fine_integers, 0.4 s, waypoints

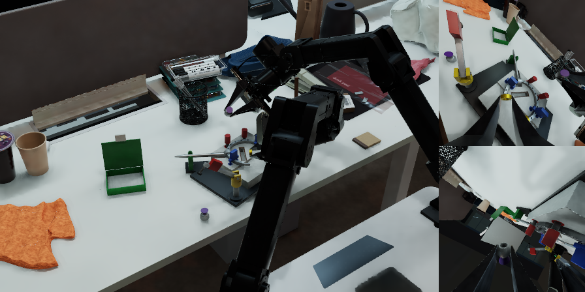R 490 -16 118, 8 89 -45, -82 -19 -53, 20. L 341 14 89, 65 56 -51, 76 -52 38, 18. Camera -506 682 918, 67 -44 -60, -56 -83 0
49025,-1588,11764,-18116,10153,5249,1968,34145,1370,8909,-21845,-14633,-14801,1811

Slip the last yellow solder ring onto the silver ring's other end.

48924,-1483,12449,-17978,9824,5369,900,33991,154,5359,-22090,-12823,-15954,492
